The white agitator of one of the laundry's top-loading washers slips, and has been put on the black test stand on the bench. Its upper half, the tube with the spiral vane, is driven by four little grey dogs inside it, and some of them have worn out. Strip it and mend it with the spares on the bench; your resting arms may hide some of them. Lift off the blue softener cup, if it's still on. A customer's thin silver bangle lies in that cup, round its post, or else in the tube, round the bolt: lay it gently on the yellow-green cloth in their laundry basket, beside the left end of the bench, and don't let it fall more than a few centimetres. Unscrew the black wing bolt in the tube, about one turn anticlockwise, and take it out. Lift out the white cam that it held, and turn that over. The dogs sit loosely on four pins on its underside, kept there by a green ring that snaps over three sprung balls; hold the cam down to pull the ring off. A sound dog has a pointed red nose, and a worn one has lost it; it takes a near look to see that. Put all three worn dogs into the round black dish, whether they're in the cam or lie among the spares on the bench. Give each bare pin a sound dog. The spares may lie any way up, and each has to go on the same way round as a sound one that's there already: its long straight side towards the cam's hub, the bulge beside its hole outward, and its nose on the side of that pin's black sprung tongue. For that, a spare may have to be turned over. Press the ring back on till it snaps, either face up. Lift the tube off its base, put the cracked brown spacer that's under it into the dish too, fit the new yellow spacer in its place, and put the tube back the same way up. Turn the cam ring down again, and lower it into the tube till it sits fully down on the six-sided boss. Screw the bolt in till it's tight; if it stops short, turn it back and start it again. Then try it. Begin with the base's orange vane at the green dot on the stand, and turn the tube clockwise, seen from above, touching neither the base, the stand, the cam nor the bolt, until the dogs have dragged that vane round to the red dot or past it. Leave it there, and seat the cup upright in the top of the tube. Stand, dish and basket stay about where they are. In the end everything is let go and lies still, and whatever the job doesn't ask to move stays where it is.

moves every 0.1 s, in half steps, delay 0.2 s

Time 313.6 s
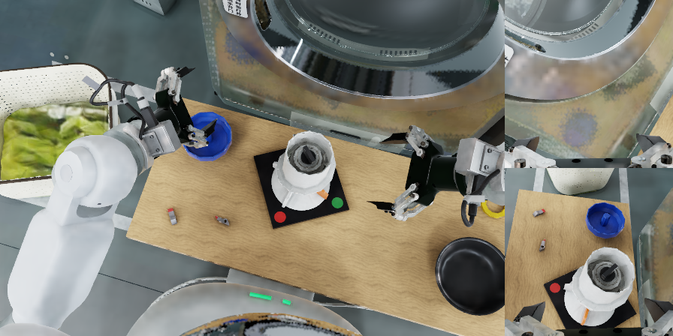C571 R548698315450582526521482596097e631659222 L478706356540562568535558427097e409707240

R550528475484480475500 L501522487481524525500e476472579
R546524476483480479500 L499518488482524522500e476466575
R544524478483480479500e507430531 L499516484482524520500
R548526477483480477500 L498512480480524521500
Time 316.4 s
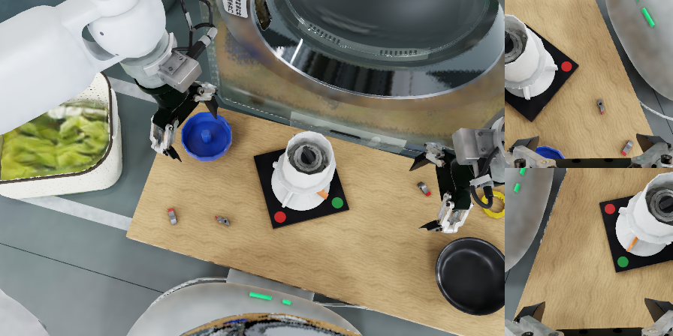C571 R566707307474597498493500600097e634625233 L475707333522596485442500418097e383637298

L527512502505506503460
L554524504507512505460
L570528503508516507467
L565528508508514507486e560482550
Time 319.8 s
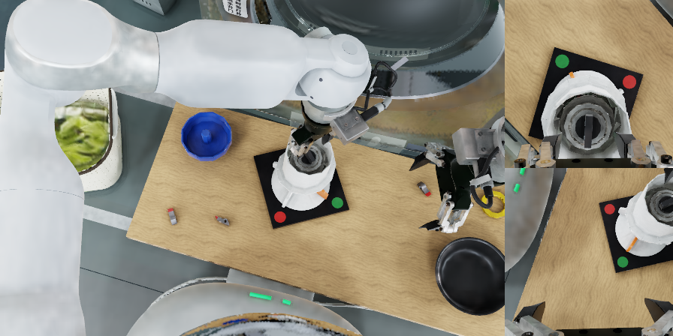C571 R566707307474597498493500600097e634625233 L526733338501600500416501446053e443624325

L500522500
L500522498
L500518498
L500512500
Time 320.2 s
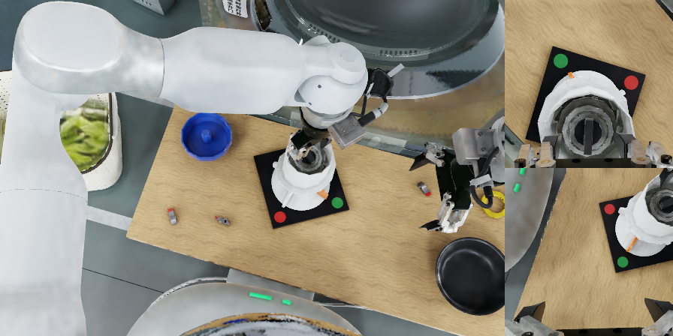C571 R566707307474597498493500600097e634625233 L526737338501600500416501446053e444627325

L498514500
L498516500
L498516498
L500510498
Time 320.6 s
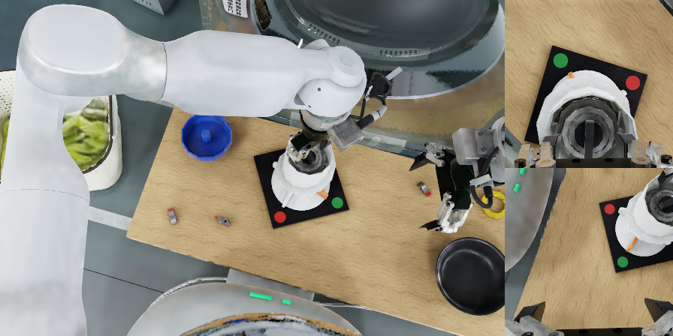C571 R566707307474597498493500600097e634625233 L526740338501600500416501446053e444628325

L500506498
hold
hold
L500500500500502502495
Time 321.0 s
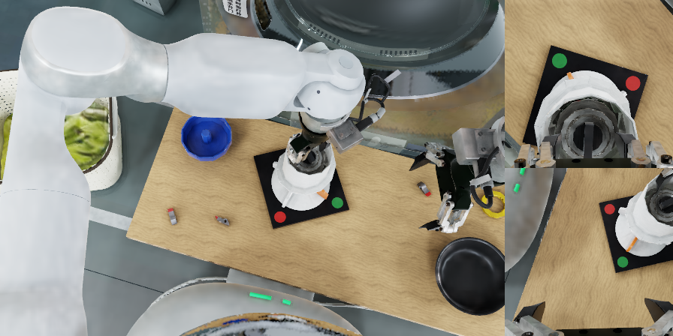C571 R566707307474597498493500600097e634625233 L526741338501600500416501446053e445629325

L500496500500502502495
L500496500500502500490
L498498500500500500490
L498498500500500500490
L498498500500500500491
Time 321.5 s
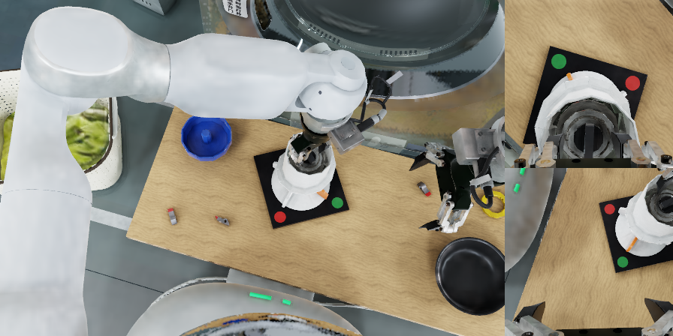C571 R566707307474597498493500600097e634625233 L527741338501600500415500447046e445629325

L498498500500500500495
L498498502500500500495
R490506508504484499460 L500478502500500500495
R479512517507470496460 L500456500500500500505
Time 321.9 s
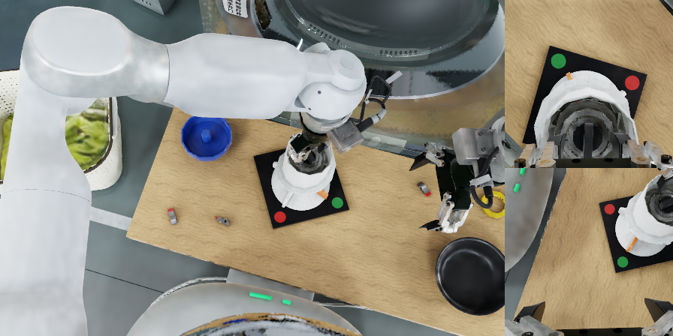C571 R566707307474597498493500600097e634625233 L526741338501600500415500447045e445629325

R474516522509466496460 L494438501
R474518520507464496472 L486432503
R476518520507466494484e483476543 L463450508500496502500
R476518520507468494493e480472541 L445472510502494502500
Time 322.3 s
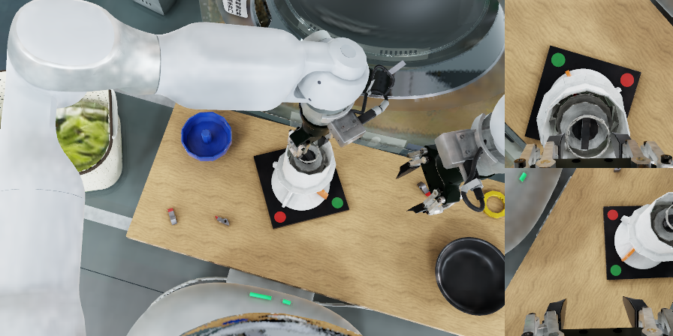C571 R562709310476597499472494596052e632624239 L525732339500600500415500447046e442624325

R488512511503480497500 L454490506
R492512508502484498500 L452502506
R491510514505480497500 L442510509500498502500e461482492
R485512516505478497500e484482528 L427514514500494502500e452482488
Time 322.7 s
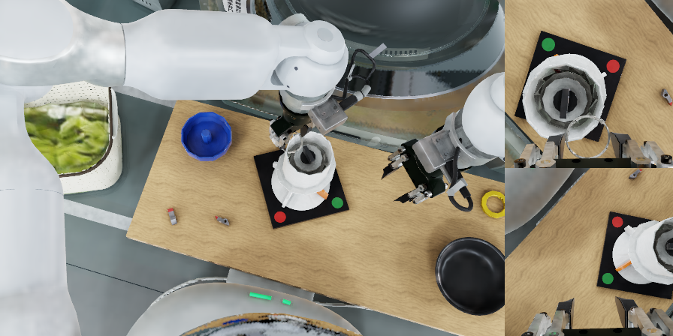C571 R558711313479598498454492588041e629621246 L516727340500600501417500445046e434620323

R490510508502486498500e488478519 L456508506
R492508508502486498500 L454510506500496502500
R488510511503482497500 L443510510
R487512515505478497500 L425514514500494502500
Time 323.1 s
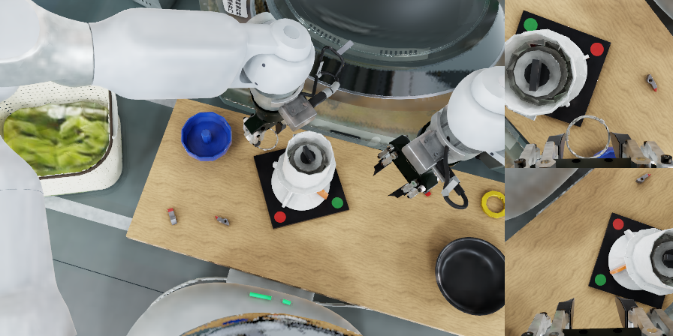C571 R555713315481598498442490581041e627618250 L505729343499600501418499442046e425617322

R492510510502486498500 L455510508
R492508508502486498500e486484519 L459508507502498502500
R488510513503480497500e483482524 L445510510502498502500
R487512513503478497500 L427514512500494502500
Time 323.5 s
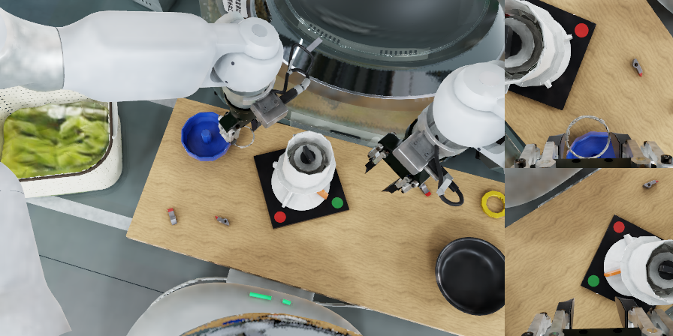C571 R553715317482598499432489572041e624618254 L493731345497600502420499440046e417617319

R492508510502486498500 L455510508
R492508510503486497500 L457508509502498500500
R488512513503480497500 L445510512502498502500
R484514512503478497500 L427514512500494502500
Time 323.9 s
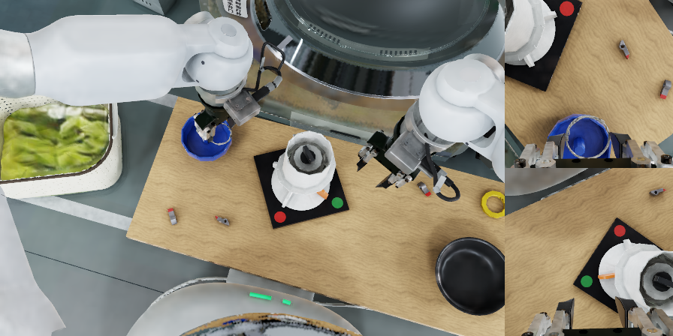C571 R550716320484599499423488562041e622616258 L482733347497600502422499438046e409618316

R490508510502486498500 L457510507
R490508508502486498500e483490518 L455510510502496502500
R488510513503482497500e480492523 L443510512
R487512515503478495500 L427514512500494502500
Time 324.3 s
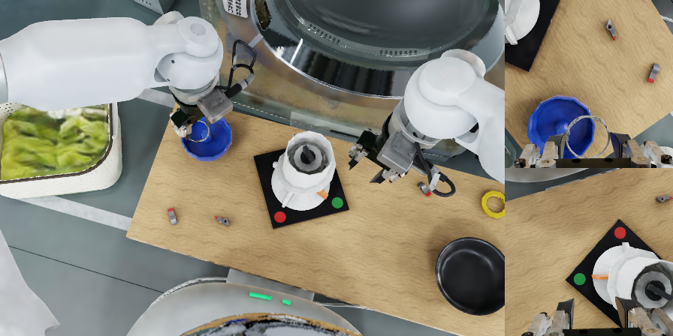C571 R547718321486599499415488551041e619616262 L471735349496600503424499436046e402618312

R492508512502486498500 L455508508
R490508510502486498500 L455508510502496502500
R488510513502480498500 L442510515
R483512514502476498500 L427516514500494502500e456520469
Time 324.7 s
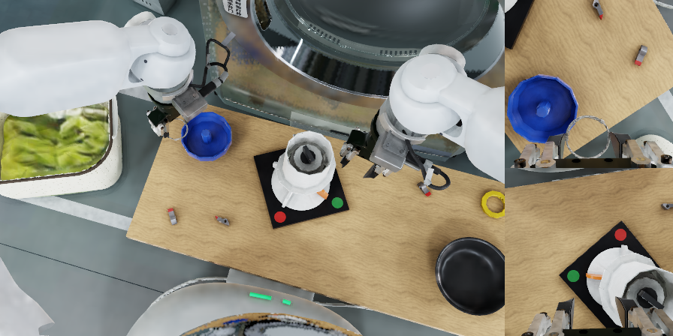C571 R545719324488599499409489540041e616615266 L460737351494600504425498434046e396619308

R492510510502486498500 L455510510e473518479
R490508510502488498500 L457510507500496500500
R488510513503482497500 L443510512502496500500
R483512516503478497500 L426514516502492502500
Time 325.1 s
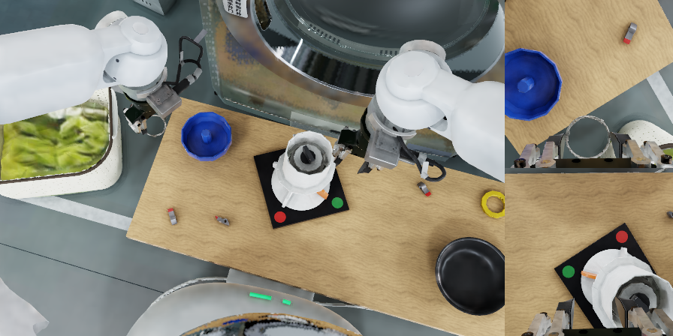C571 R542721326490599499404490527041e613615269 L448739354493600505427498432046e389621304

R490508508502486498500 L453510510
R490508510502486498500 L456508512
R487510513502480498500 L442510515502496502500
R481512514502476498500 L424514517502492502500
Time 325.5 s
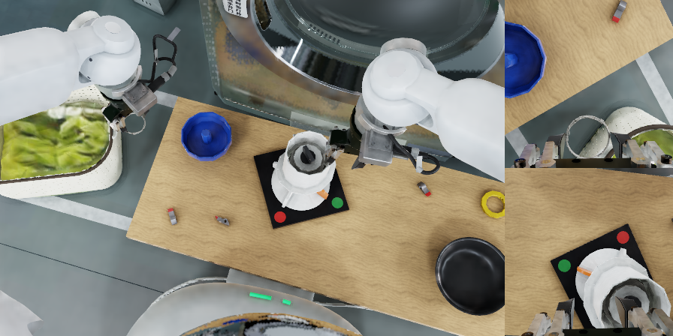C571 R540723328492600499401492514041e610616272 L437741356493600506429499430046e385622299

R488506511502486500500 L453510510e481514480
R488506513502486500500 L451508511500496502500e482516482
R487508515502480498500 L443512510500496502500
R481510514502478498500 L425514514502494502500
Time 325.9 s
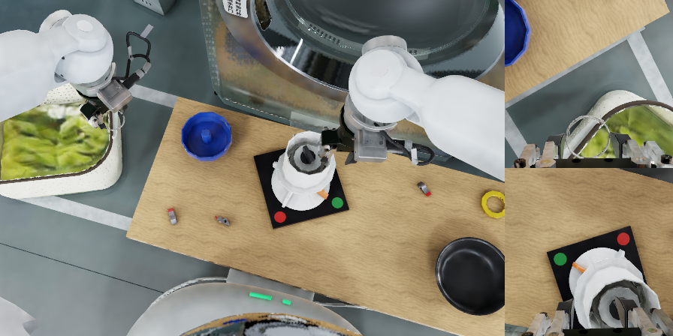C571 R537724330493600499400493500041e606617275 L426743359492599507431499428046e380623295

R488506511502486498500 L453510508
R488508511502486498500 L450512507500496502500
R487510515502480498500e473490518 L441514513500496502500
R481510514500478498500e456460524 L421516513500492502500
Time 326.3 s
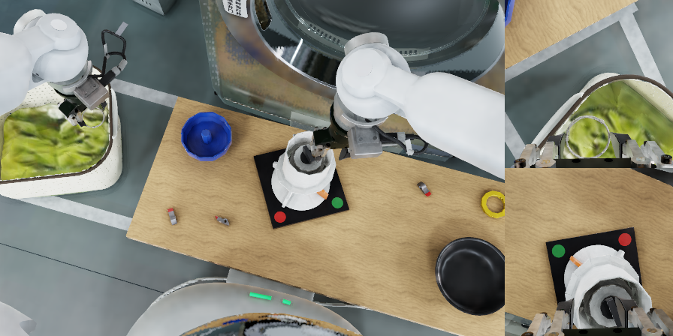C571 R535726332495600499401495487041e603618278 L415745361491599508433499426046e377625291

R494506511501486496500 L448512507
R499508513501486496500 L451510509502496502500
R492512512501480496500 L441512513502496502500e488516484
R498512519502476491500 L423516511500494502500e488518484
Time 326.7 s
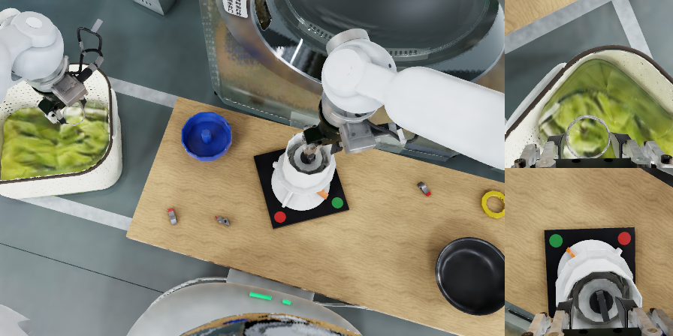C571 R530727334495600499404495474041e596612282 L404747363490599508435499424046e375626289

R500512508501486494500 L448510507
R503510512503486493500 L452508513502496502500
R493512514501480496500 L442512515502494502500
R485510516501478496500e430474515 L425516512502492502500
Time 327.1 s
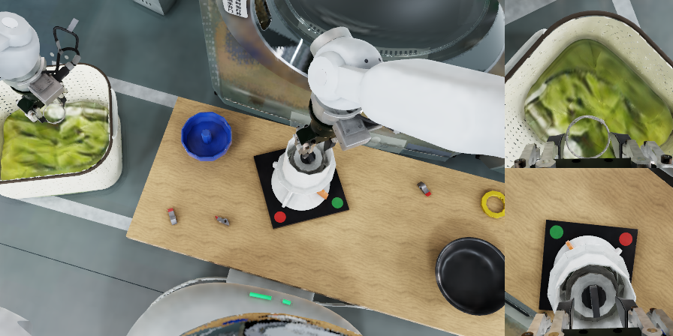C571 R528729336498600499408498461041e582599285 L392749365489599508437499422046e374628286

R497506515501486494500 L448512505
R502504508 L450520505500496502500
R506500507 L447532512500498502500
R503498505 L444532508
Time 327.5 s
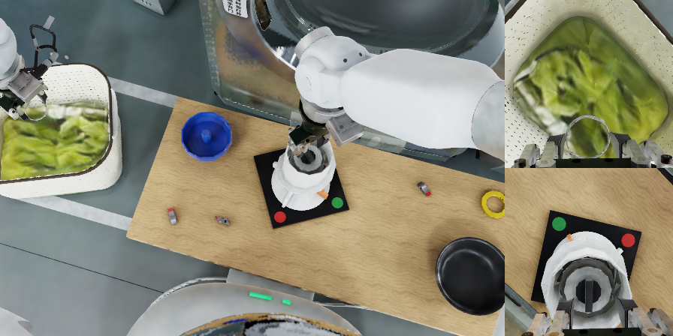C571 R526731338500600499413499450041e573596287 L381752368488599510440501420046e374629286

R501498504 L462546504500496502500
Re508504500 L476564503e517534521
Re508506500 L481566498e516536519
L488564501
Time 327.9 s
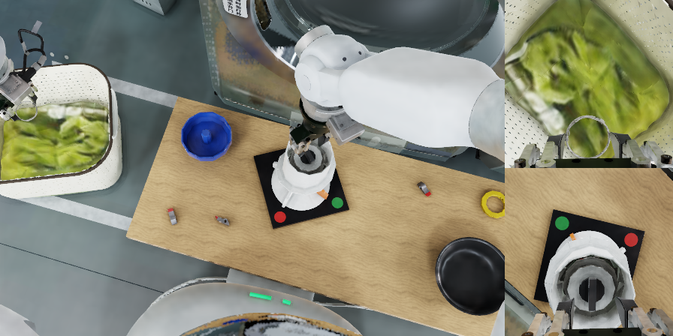C571 R526731338500600499413500450041e572595287 L373760370487599510441501419046e376632289

L497566503
L498574498
L493548497
L493548495
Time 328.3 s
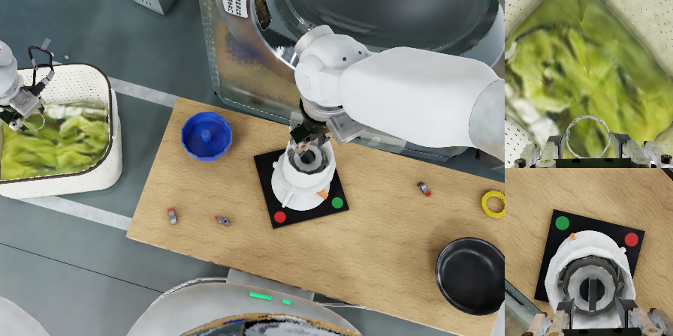C571 R527731338500600499413500450041e572595287 L372773370487599510441501419046e380639294

L496560501
L499570496
L493546497
L491538498
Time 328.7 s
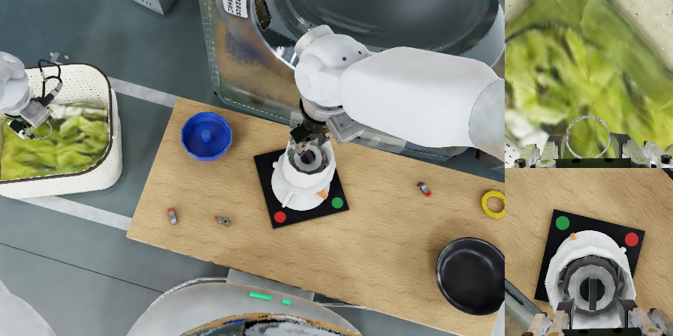C571 R527731338500600499413500450041e572595287 L372785370487599510441501419046e386646298

L496538501
L502538500
L498528500
L496522501e509526496
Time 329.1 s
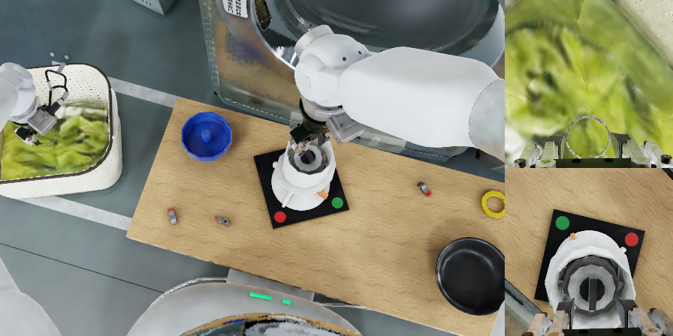C571 R527731338500600499413500450041e572595287 L372793369487599510441500419046e391653300

L498518500
L500516500
L500516500
L502516500
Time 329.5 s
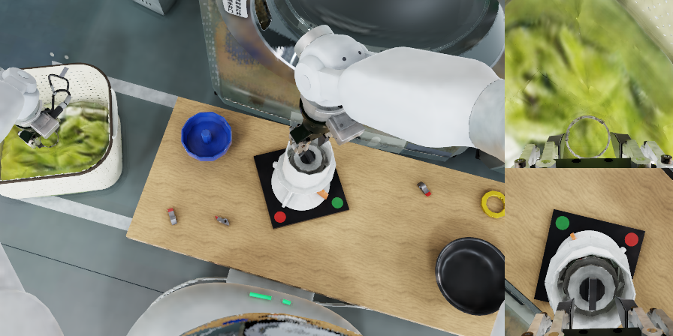C571 R527731338500600499413500450041e572595287 L371797370487599510441500419046e393657300

L502516500
L500510500
L500506500
hold
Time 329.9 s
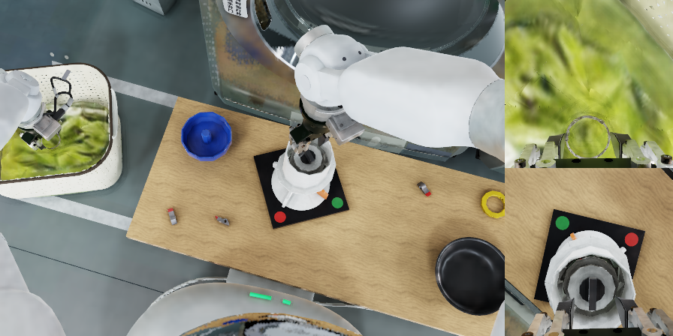C571 R527731338500600499413500450041e572595287 L371800370487599510441500419046e395660301

L504502499
L504502499
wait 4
R502514502 L500500500500500500514
R502524502 L500500500500500500512
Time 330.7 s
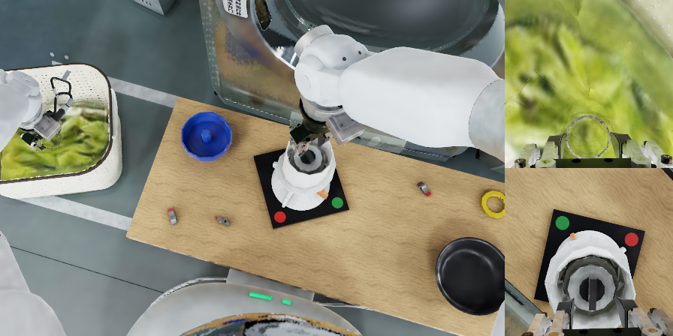C571 R527731338500600499413500450041e572596288 L371800370487599510441500419046e395660301

R502524500500502502500 L500500500500500500509
R502518500e515520503
R504516499e515520503
R500514500
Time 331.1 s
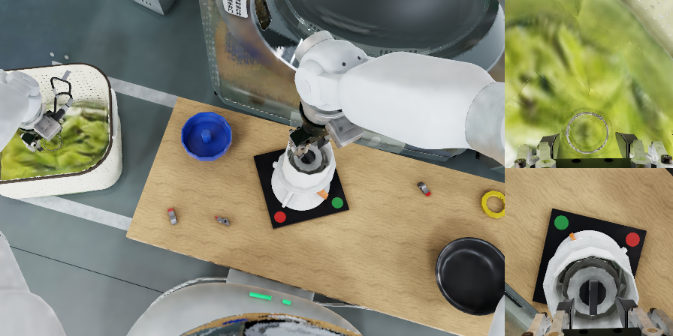C571 R527735339500600499413500451041e572598289 L371800370487599510441500419057e395661301

R500512502
R500514502
R500512502
R500508502
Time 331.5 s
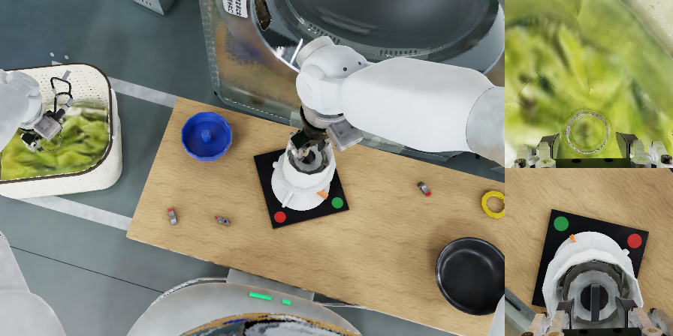C571 R527737338500600499413499451041e574601289 L371800370487599510441500419057e395661301

Re508508500
Re508506500
hold
hold
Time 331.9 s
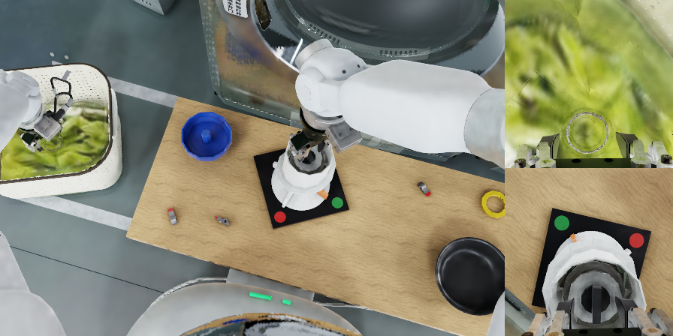C571 R527739338500600499413500451041e574603290 L371800370487599510441500419057e395661301

R502498500502500500494
R502498500500500500494
R500500500500500500488
R500500500500500500488
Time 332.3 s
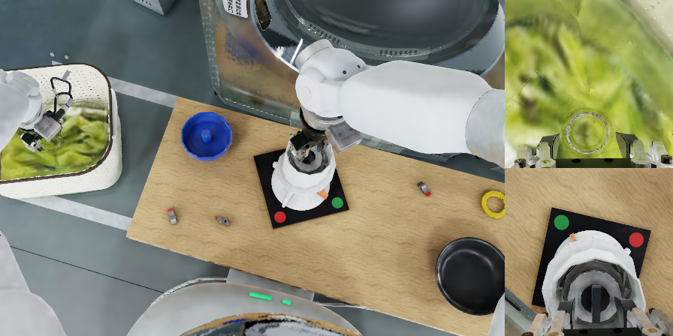C571 R527739338500600500413500451038e575603290 L371800370487599510441500419057e395661301

R500500500500500500488
R500500500500500500488
R500500500500500500488
R500500500500500500489
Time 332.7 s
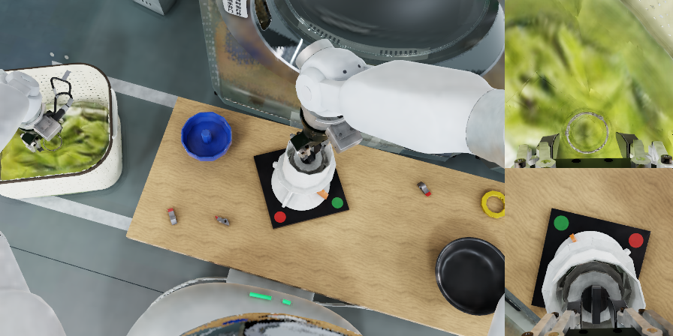C571 R527739338500600500413500451023e575603290 L371800370487599510441500419057e395661301

R500500500500500500491
R500500500500500500493
R500500500500500500494
R500500500500500500495
